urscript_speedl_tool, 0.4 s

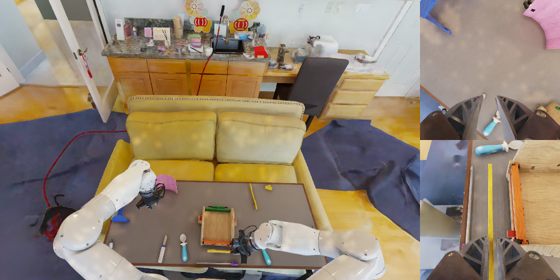R 148 1175 320, -50 87 1, 3 0 100, 6. L -249 1042 488, 0 100 -1, 72 1 70, 17. Camera 1451, 2 74 67, 100 -3 0

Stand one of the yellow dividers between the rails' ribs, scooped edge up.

speedl(in_tool([0.049, 0.014, -0.073, -0.34, 0.00, 0.60]), a=5) # right
rq_move(255) # right
speedl(in_tool([0.000, 0.000, 0.000, 0.00, 0.00, 0.00]), a=5) # left
rq_move(204) # left
